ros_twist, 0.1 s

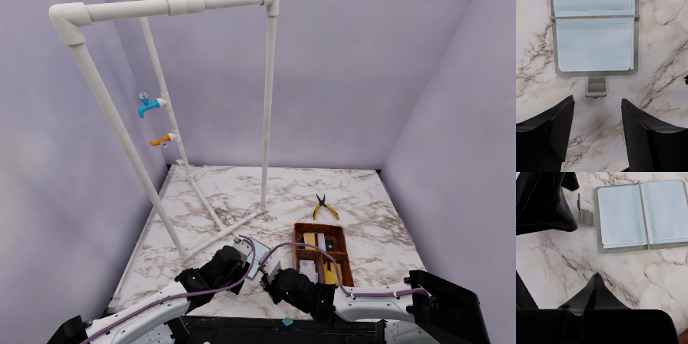R 165 49 65, 51 71 -49, 81 -58 0, 0. L 195 140 57, 57 -37 -73, -54 -84 0, 46. Camera -85 68 834, 71 0 -71, 2 -100 1

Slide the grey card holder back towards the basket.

right_twist: {linear: {x: 0.000, y: 0.000, z: 0.000}, angular: {x: 0.00, y: 0.00, z: 0.00}}
right_gripper: {position: 0.000}
left_twist: {linear: {x: 0.009, y: -0.009, z: -0.018}, angular: {x: -0.01, y: 0.02, z: -0.02}}
left_gripper: {position: 0.046}
